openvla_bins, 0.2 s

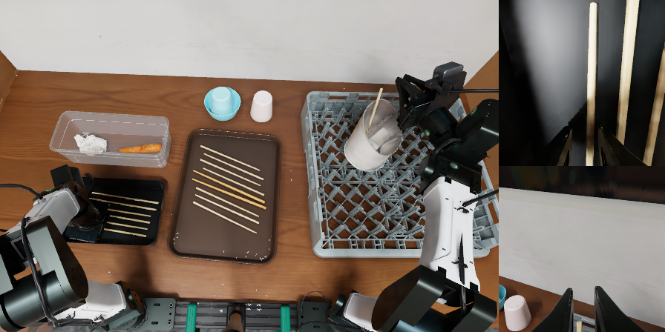R 319 -173 638, -35 -83 44, 94 -32 15, 12. L -413 171 848, -15 43 89, 16 -88 45, 17. Camera 869, 3 -43 -90

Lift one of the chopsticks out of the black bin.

128 128 128 128 128 128 34 128 128 128 128 128 127 47
